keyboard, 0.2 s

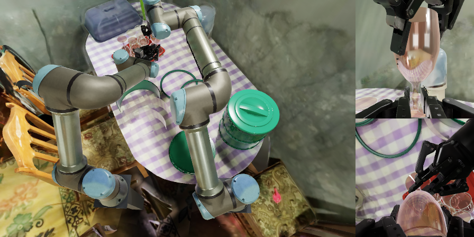R -121 791 931, -5 94 34, -99 0 -17, 63. L -119 865 935, 58 0 82, 82 1 -58, 19. Camera 1071, 0 89 46, 100 0 0

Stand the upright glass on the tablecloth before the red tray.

R> x40 L> w1 z7
